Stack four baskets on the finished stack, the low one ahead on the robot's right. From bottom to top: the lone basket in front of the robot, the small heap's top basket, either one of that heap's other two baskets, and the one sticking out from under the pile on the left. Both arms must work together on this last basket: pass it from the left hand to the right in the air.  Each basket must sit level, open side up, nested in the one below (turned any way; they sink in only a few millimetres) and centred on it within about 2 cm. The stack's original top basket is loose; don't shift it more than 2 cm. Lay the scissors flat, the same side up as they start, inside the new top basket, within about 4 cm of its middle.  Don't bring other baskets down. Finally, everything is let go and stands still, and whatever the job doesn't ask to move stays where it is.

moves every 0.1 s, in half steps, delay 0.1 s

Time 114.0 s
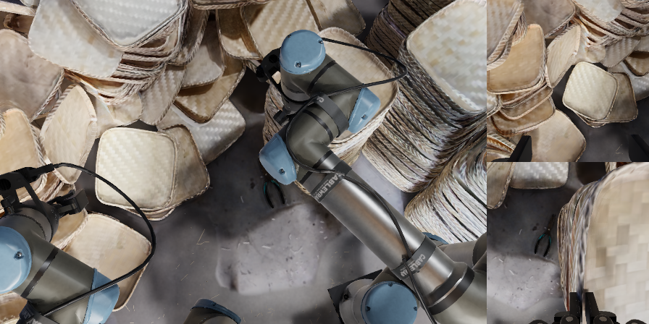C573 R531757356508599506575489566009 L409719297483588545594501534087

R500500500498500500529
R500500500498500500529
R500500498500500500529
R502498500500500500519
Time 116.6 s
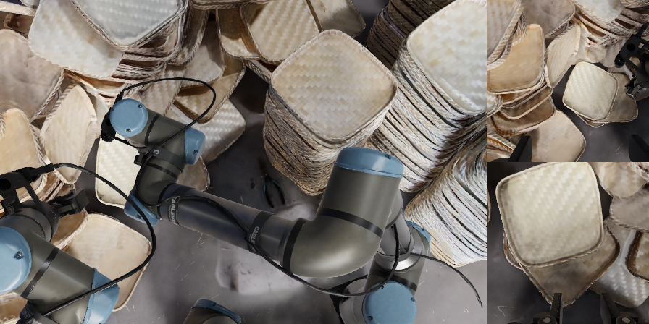C573 R431809349494599516525486596038 L409719297483588545594501534087

R373628417505472503500
R362650398505468505500
R419594434503480503500
R466540470501490502500
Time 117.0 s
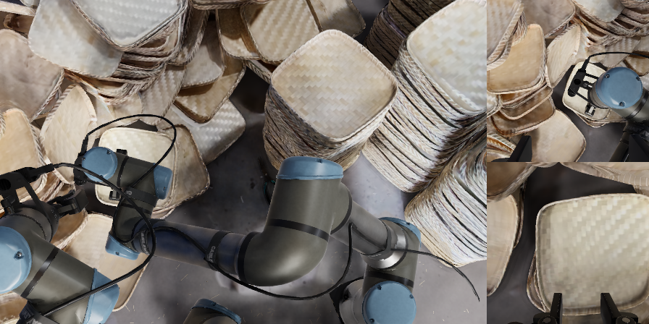C573 R412828336490598517511484598038 L409719297483588545594501534087

R492510492
hold
hold
hold
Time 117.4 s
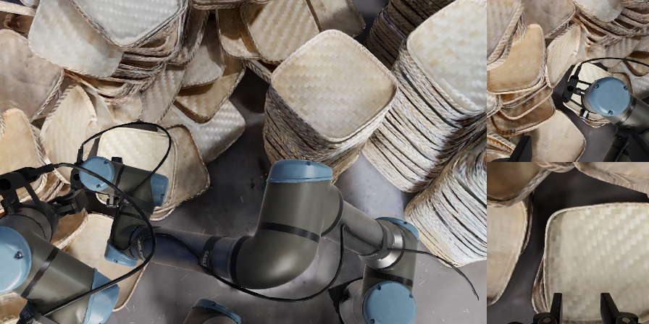C573 R410831334489598517509484598038 L409719297483588545594501534087

hold
R497524497
R489588485
R488666473498500500500
R495716460
R507706461
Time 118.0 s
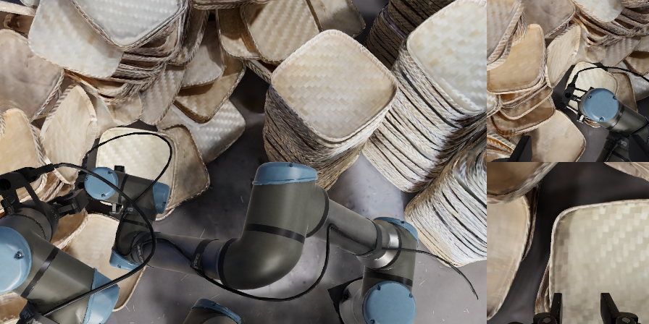C573 R408850331488598517509484598038 L409719297483588545594501534087

R511648470
R509572486
R505522497
R502504499
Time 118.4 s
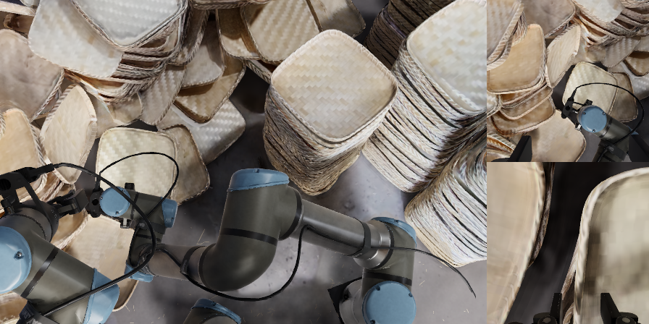C573 R409873326488598517509484598038 L409719297483588545594501534087

R502504500
R502504500
R502504500
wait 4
R500500500498500500462
R500500500498500500462
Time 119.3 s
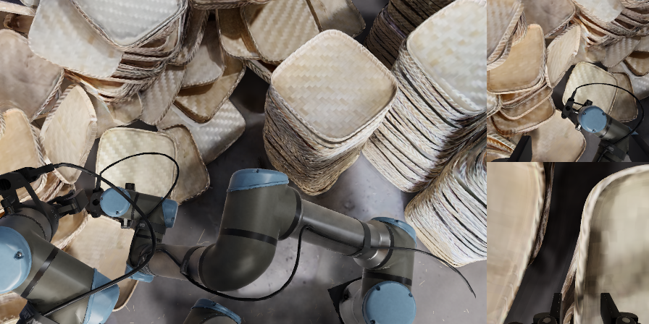C573 R410873326489598517509484598037 L409719297483588545594501534087

R498498500498500500463
R500498502500500500478
R500498500500500500490
R500498500500500500490
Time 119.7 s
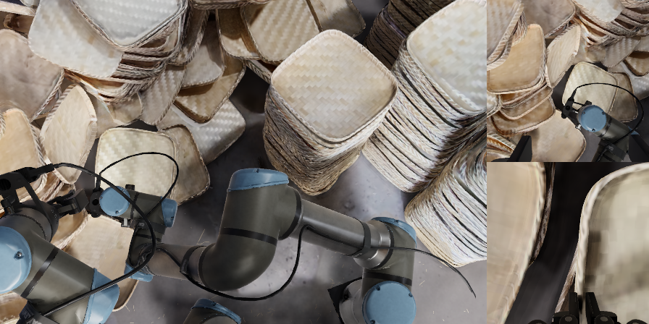C573 R409873326489598516509485598010 L409719297483588545594501534087

R504470499500498500490
R507442497
R530406505499492498490
R550396514497486495490
R571390523497480495490
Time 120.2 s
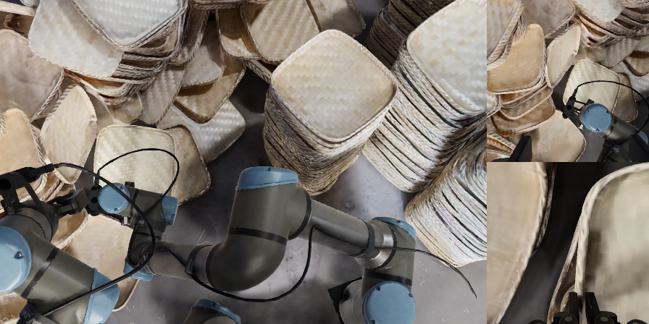C573 R413863326490598515505485599010 L409719297483588545594501534087

R576396526499478498490
R580398529499478498490
R580400529499476496490
R580398529499476496490
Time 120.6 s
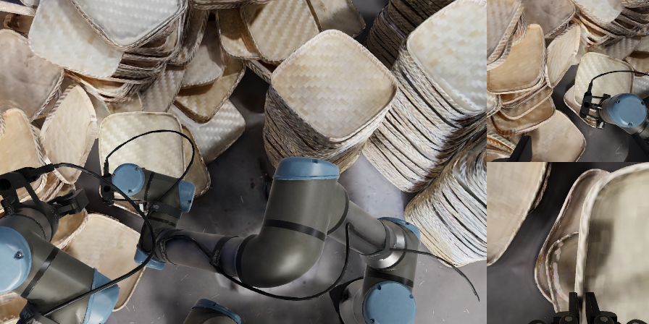C573 R428842332491599512489487599010 L409719297483588545594501534087

R580398527499476496490
R580398527499478498490
R580400527499478496490
R582400529499478496490
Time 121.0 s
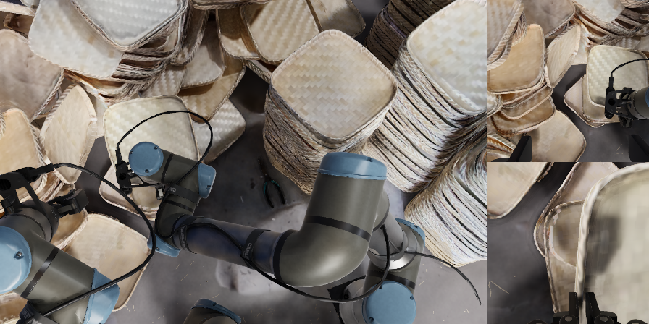C573 R441826336491599510476488596010 L409719297483588545594501534087

R582400529499476496490
R580400527499476498490
R580400527499476496490
R582398527499478496490
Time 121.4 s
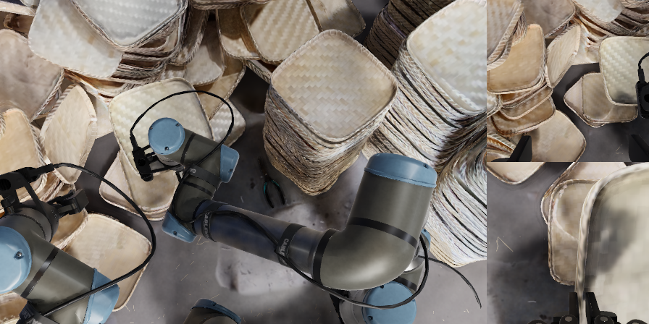C573 R458806342493599508460490591010 L409719297483588545594501534087

R580398529499478496490
R580398529499478498490
R578398528499476498490
R576394526499478498490
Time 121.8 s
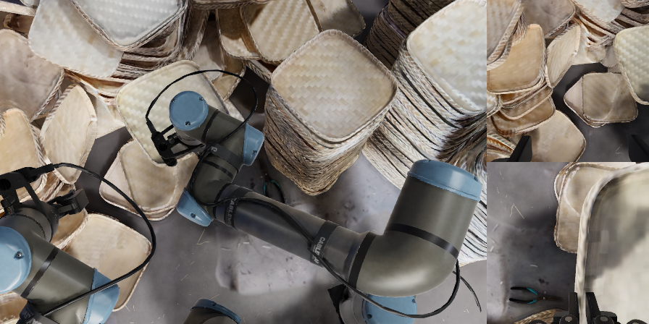C573 R473788347495600506447492584010 L409719297483588545594501534087

R572390525499478496490
R559384520500484498490
R549380518500486498490
R534374512500490500490
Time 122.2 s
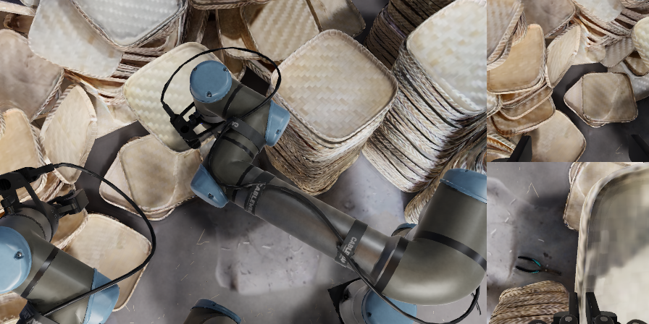C573 R484770351496600505438493578010 L409719297483588545594501534087

R524370510500492498490
R511380505
R506390501
R502438500
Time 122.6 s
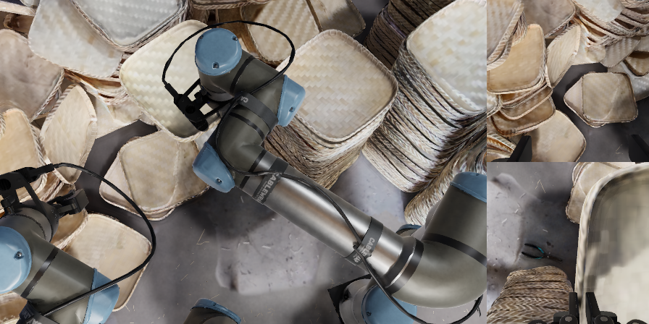C573 R488747353497600505435494576010 L409719297483588545594501534087

R500474500
hold
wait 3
R521500507
R576498526496500501490
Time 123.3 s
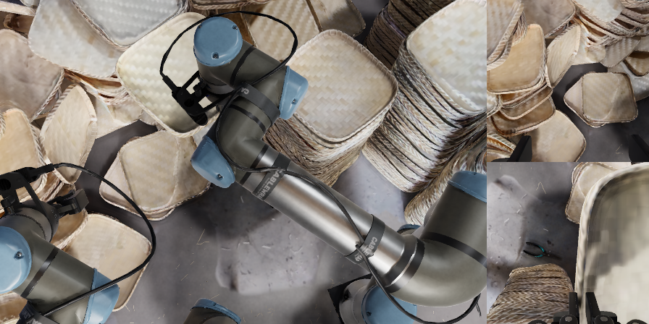C573 R488742353497600506435494576010 L409719297483588545594501534087

R654496544
R725496548494502501490
R766500531494502501490
R780504506493502503490
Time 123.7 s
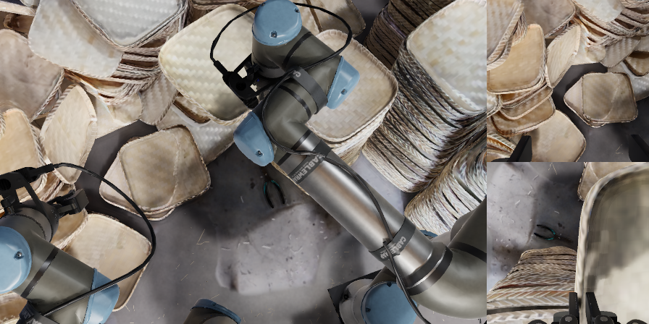C573 R517742360497600502435496576010 L409719297483588545594501534087

R768508476493502504490
R734510456495502505490
R678510451497502503490
R611508462
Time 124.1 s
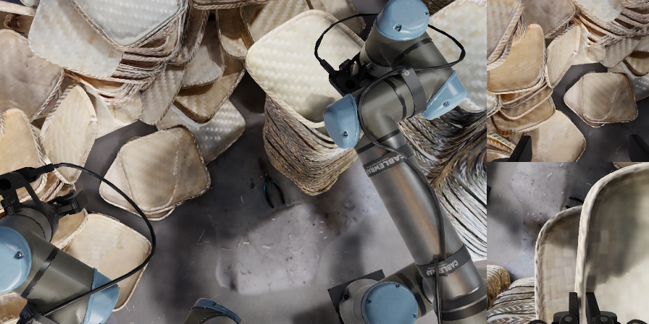C573 R568744355494600498436498577010 L409719297483588545594501534087

R548502480
R512500494
hold
hold
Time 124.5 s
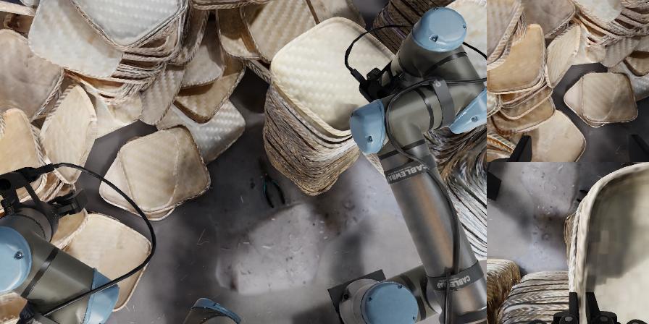C573 R574745353494600498436498577010 L409719297483588545594501534087

hold
R500512500
R500538500
R500548498
R500532498
R500508500
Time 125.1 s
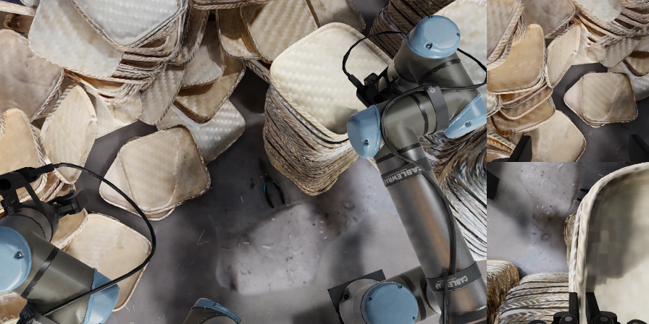C573 R574751352494600498436498577010 L409719297483588545594501534087

hold
hold
hold
R500498500501500502528
R500498500501500502528
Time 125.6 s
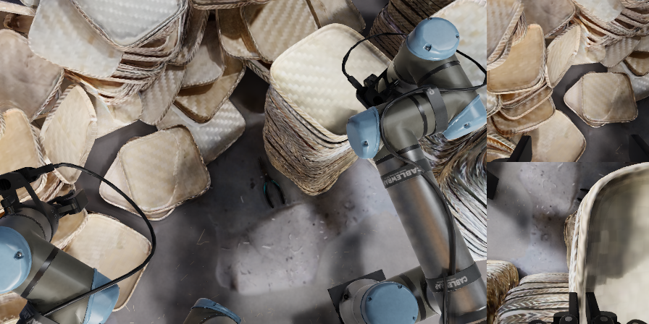C573 R574751353494600498436497577010 L409719297483588545594501534087

R500498500502500500528
R500500498500500500518
R500478498500500500506
R500456498
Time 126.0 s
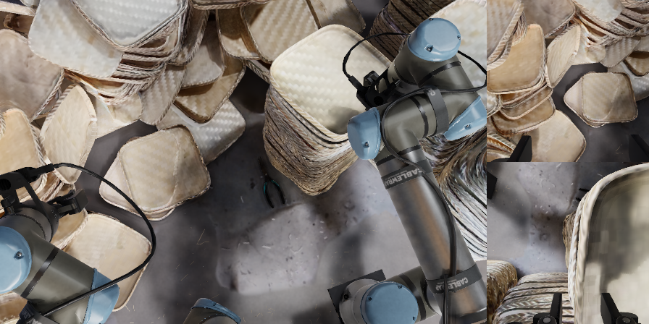C573 R574751352493600499436497577038 L409719297483588545594501534087

R500432502
R500430502
R500452502
R500480500
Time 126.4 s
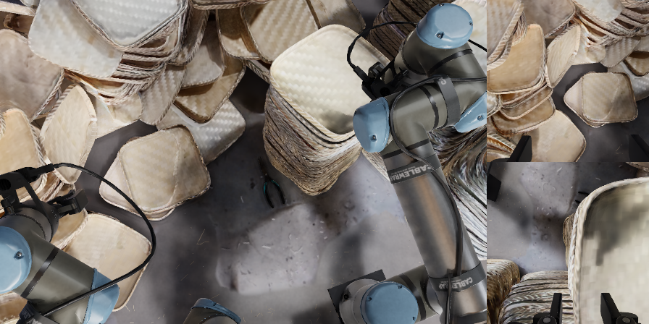C573 R574739352493600499436496577038 L409719297483588545594501534087

hold
hold
L493514503498502501500
L478548505491506502500
L457602510484514507500
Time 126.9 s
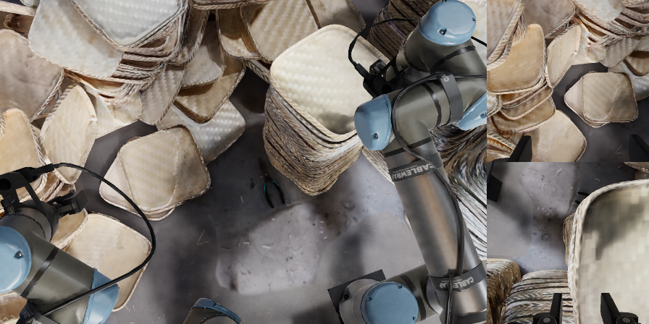C573 R574739352493600499436496577038 L407722297482588544594502533087

L440654511475520509500
L437700508469528509500
L445732498461532509500
L463756483457538510500
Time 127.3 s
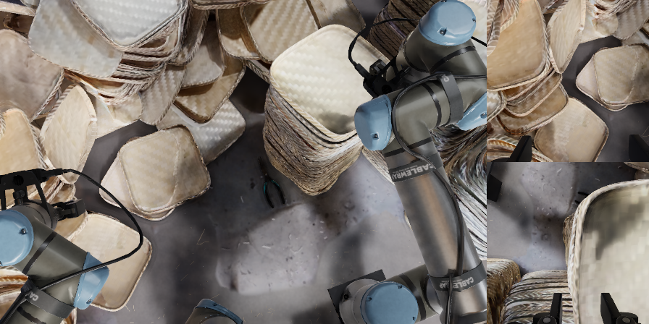C573 R574739352493600499436496577038 L396755299483594530598512516087

L486764464455540510500
L511760445455544508500
L533740428457544507500
L548710417458542505500
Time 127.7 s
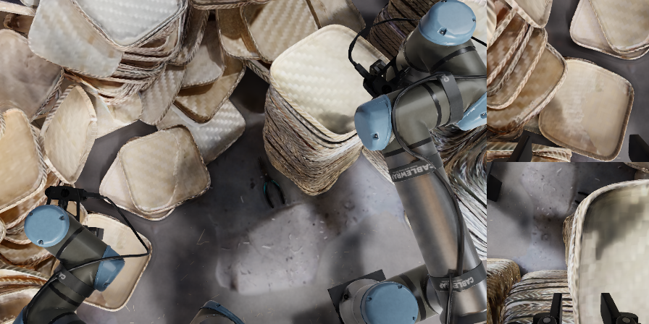C573 R574739352493600499436496577038 L396797292483598509598518489087

L554676410462538504500
L554636416467532502500
L545598428475526502500
L531556456485516501500
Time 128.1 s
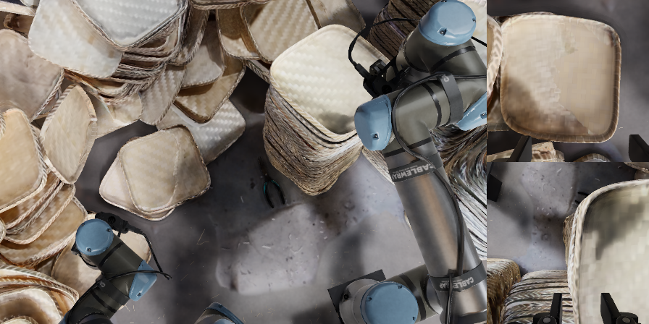C573 R574739352493600499436496577038 L405828276481598491592515463087

L513524478494508501500
L503504495
hold
hold
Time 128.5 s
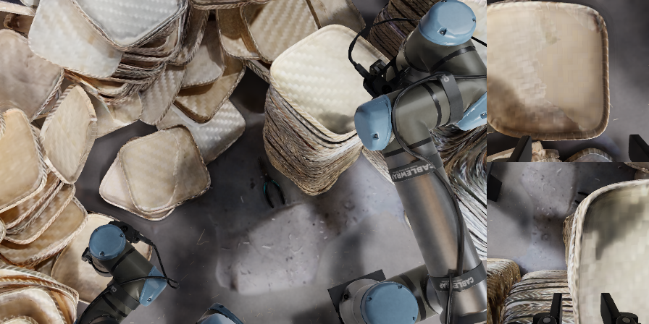C573 R574739352493600499436496577038 L408833272480597487590513458087

hold
L500506502
L499524506
L498550510
L499576512
L504594511
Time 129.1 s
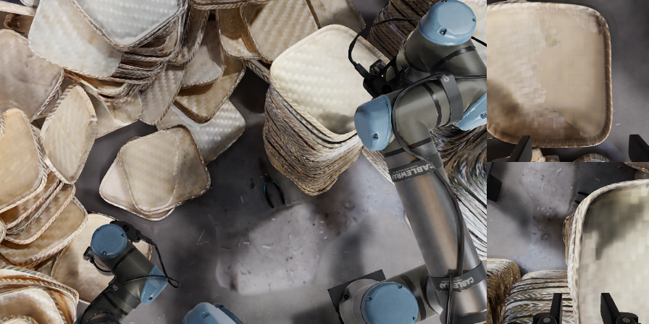C573 R574739352493600499436496577038 L408839273479597487590513458087

L512606509500498500500
L520610501
L528608494
L532600487500500502500
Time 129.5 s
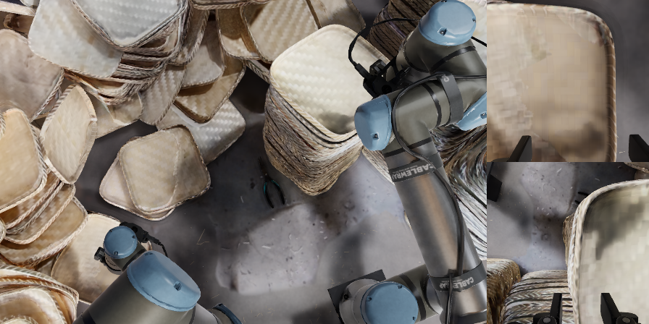C573 R574739352493600499436496577038 L410857275479597487590514458087

L535588483
L533572481
L527554482
L517534488
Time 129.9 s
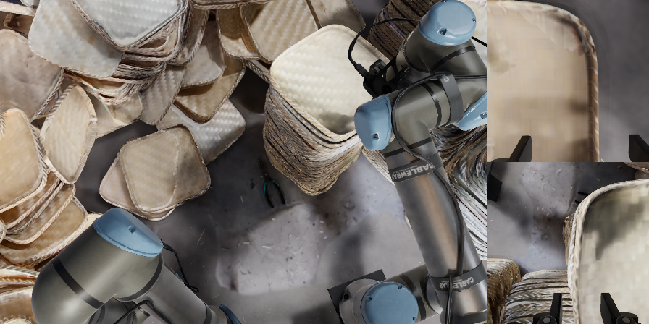C573 R574739352493600499436496577038 L415873272478597487590515458087

L508514494
L502504499
hold
hold
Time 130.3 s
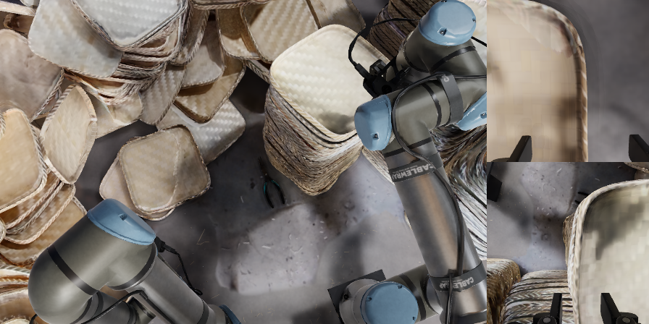C573 R574739352493600499436496577038 L417876271478597487590514458087

hold
L500500500500500500460
L500500500500500500460
L500500500500500500460
L500498500500500500460
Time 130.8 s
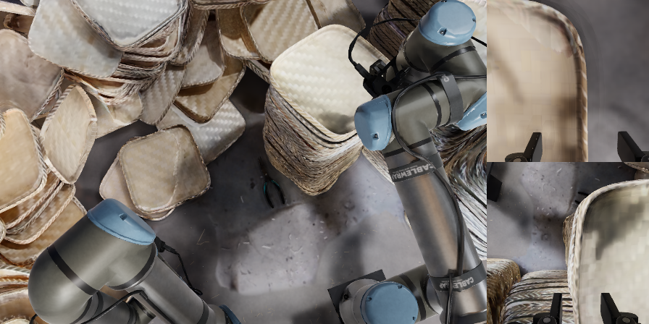C573 R574739352493600499436496577038 L417876271478597487590514458064

L500498500500500500460
L500498500500500500460
L500498500502500500468
L500498500502500500483
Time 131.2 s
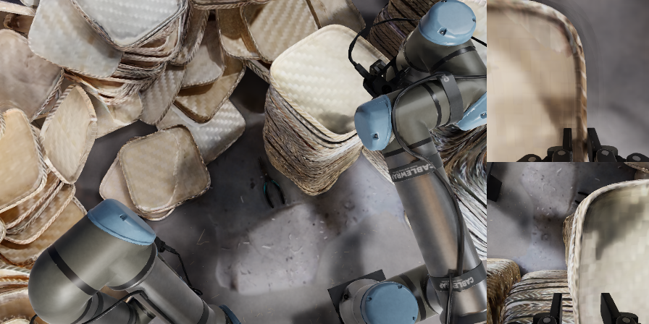C573 R574739352493600499436496577038 L417875271478597487590514458005

L500498500500500500495
L500500500500500500495
L500500502500500500495
L500498502
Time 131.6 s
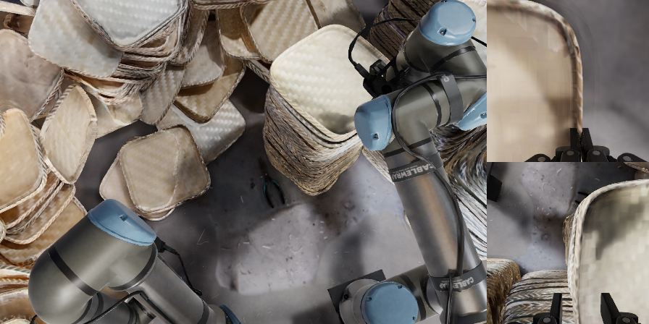C573 R574739352493600499437496577038 L417875271478597488590515458005

L514492503503500495495
L525482508508500492495
L547466517513498487495
L559458520514498483495
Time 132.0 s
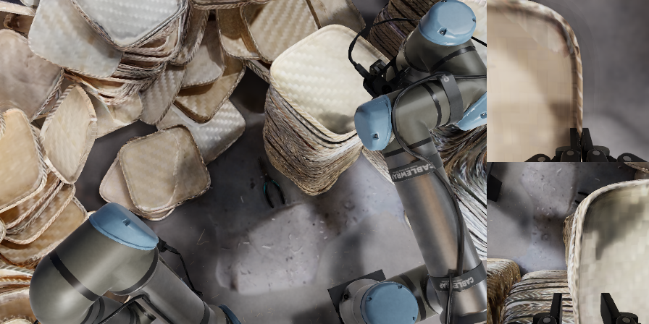C573 R574739352493600499437496577038 L420873272482598491590513459005

L574446527518498477495
L578442528518500475495
L580430529517500481495
L576424526511500486495
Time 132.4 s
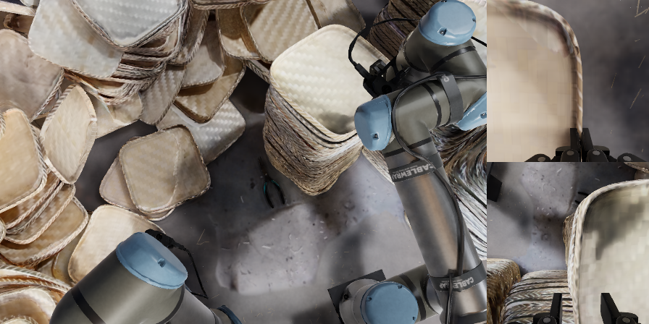C573 R574739352493600499437496577038 L433864276495600501592505461005

L571408523503502497495
L565398521497504503495
L549388520496518507495
L537386517499530506495
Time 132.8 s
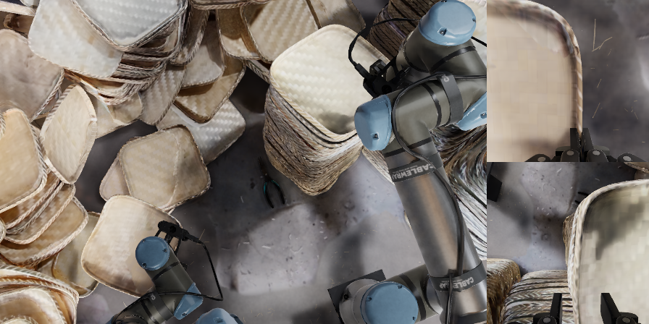C573 R574739352493600499437496577038 L446847280498600503591503459005

L523394518500540502495
L517402516500542502495
L511410515500544500495
L511408513502546500495
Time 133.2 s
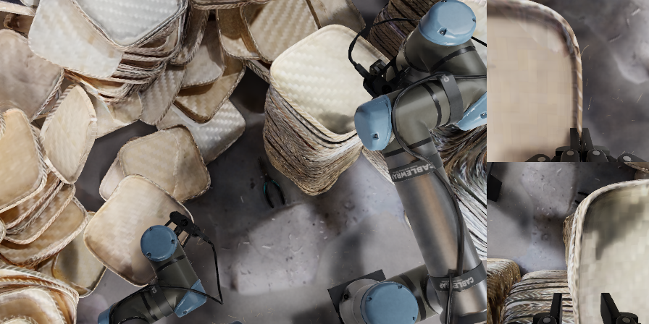C573 R574739352493600499437496577038 L451826283497600503576504436005

L511408515500544500495
L513408515500544500495
L513408515500544500495
L513408513502544500495
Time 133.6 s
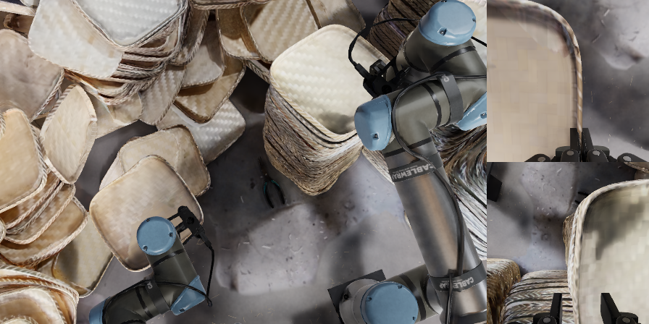C573 R574739352493600499437496577038 L452811285498600503558504419005

L513408515500544500495
L513408515500544500495
L513410515500544500495
L513410513502544500495
